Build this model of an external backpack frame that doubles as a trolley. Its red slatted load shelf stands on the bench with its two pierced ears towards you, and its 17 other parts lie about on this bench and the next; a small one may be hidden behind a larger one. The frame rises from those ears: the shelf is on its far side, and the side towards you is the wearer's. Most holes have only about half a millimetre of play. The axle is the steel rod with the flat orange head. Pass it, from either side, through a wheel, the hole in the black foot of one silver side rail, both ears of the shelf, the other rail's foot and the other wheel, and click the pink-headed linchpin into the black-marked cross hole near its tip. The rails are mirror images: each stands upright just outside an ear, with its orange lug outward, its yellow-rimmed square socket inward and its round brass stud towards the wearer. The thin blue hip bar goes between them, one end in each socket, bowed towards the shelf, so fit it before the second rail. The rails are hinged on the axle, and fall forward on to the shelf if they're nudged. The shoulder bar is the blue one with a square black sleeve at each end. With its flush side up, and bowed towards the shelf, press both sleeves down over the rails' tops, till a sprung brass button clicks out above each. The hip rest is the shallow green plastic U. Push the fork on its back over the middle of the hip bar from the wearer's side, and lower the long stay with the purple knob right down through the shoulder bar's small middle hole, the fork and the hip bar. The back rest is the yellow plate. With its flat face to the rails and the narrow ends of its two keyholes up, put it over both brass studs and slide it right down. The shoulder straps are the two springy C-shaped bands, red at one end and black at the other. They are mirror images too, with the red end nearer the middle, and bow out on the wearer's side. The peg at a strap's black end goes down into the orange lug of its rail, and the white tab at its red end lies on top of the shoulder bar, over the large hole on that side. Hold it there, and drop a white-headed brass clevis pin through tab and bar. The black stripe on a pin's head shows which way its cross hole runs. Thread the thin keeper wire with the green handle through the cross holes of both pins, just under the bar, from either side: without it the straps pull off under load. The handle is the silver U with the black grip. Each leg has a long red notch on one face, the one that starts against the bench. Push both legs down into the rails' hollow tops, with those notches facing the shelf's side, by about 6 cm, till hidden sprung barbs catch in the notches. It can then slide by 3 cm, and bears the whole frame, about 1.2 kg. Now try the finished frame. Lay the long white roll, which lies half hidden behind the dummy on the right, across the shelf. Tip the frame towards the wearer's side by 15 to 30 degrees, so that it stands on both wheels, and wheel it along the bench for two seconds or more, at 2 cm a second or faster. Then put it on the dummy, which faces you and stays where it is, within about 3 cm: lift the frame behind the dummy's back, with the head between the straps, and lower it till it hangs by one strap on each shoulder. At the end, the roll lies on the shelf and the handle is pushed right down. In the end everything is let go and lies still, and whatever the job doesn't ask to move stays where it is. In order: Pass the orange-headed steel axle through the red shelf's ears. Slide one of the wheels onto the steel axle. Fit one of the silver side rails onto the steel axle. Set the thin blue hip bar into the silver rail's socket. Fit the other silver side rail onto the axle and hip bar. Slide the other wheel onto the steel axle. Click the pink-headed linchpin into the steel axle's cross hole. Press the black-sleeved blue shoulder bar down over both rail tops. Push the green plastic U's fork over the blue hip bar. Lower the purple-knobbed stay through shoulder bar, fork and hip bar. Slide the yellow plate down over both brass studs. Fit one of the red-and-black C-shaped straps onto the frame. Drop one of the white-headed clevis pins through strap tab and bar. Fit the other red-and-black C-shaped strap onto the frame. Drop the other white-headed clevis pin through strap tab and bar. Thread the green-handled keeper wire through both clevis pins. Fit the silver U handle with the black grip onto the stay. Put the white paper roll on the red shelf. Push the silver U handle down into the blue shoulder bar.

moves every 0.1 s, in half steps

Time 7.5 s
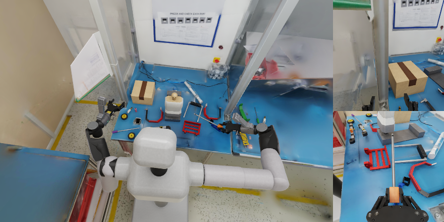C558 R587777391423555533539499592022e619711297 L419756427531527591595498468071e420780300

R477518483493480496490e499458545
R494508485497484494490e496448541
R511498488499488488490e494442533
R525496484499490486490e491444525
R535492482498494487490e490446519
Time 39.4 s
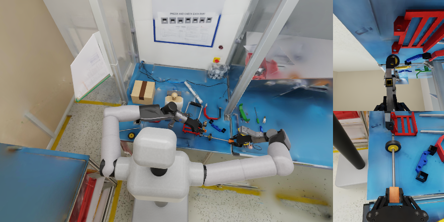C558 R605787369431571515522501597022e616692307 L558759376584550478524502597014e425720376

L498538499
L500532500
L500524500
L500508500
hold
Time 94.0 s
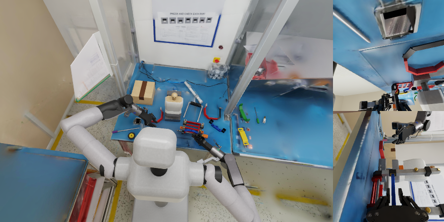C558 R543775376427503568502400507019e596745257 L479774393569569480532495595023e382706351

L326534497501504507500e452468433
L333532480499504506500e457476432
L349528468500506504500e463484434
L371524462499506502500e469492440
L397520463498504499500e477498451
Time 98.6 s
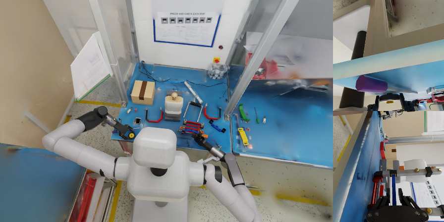C558 R542776376426505567501400508019e596745257 L441791379566570474540496592049e371705333

R472510480480476491520
R463514476472468489520
R465514477465468493513
R469516481462474495500
R478520474460476499500
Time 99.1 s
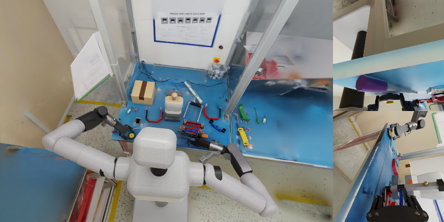C558 R534778371413524543493407537039e611731272 L441791379566570474539496592049e371705333

R485518465459476500500
R490518460456478501500
R491516461456480501500
R499516461454482500500
R505516462453484502500
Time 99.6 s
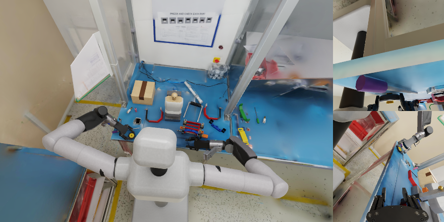C558 R532780362407532516487428568039e618717289 L441791379566570474539496592049e371705333

R517518468453490499500
R527524471450492496500
R539516482454500493500
R549514493456504490500
R554498504459510492500
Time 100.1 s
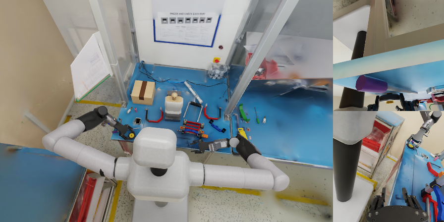C558 R541784357408539499484465592039e619714295 L441791379566570474539496592049e371705333

R559490509461512492500
R564474516464514494500
R566466522466516495500
R565472540478520495500
R561486551486522492500
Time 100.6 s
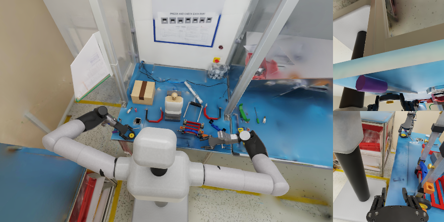C558 R557778363410543500497494600039e619716291 L441791379566570474539496592049e371705333

R564500558487526491500
R566508558487528491500
R558514552489526492500
R548518542491522491500
R533516527492514493500
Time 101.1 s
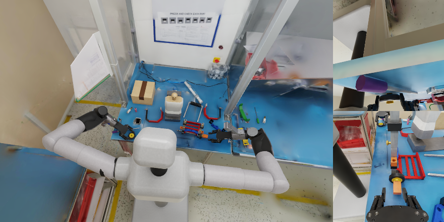C558 R571781375415550515519503598039e619714293 L441791379566570474539496592049e371705333

R523512517495508497500
R510508507
R503506499
hold
hold
R495500502501498498500e501496507
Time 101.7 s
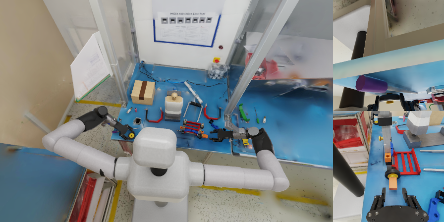C558 R573782377416551516521504598039e619713295 L441791379566570474539496592049e371705333

R484492512505488496500e500480530
R480484521509478491500e498456558
R489478524511476488500e493436567
R509470525513482484500e490432556
R512476520509488487500e491450534
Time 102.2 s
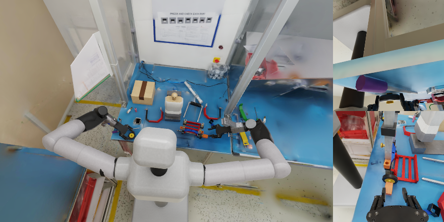C558 R570778381418557507506495600039e618702307 L441791379566570474539496592049e371705333

R509488509504494493500e494476515
R504496502
hold
hold
hold
R499502497499502502500e499498502
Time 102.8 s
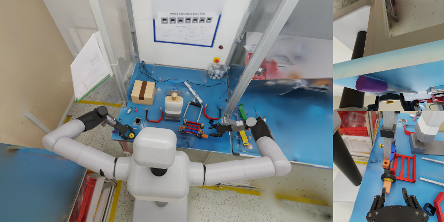C558 R571777382419558507504494600039e617699309 L441791379566570474539496592049e371705333

R496510491494506506500e497490505
R493516483491512509500e495480509
R499522477490516510500e493472510
R508520477490518510500e493470510
R515518481490518506500e493474508
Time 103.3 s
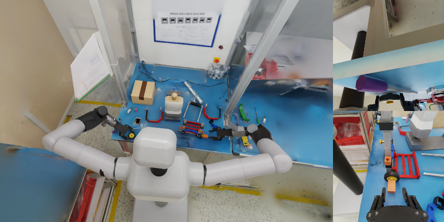C558 R572781378416552514518502598039e616695310 L441791379566570474539496592049e371705333

R512512486494514503500e495482504
R506504494e497490501
hold
hold
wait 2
R488506501
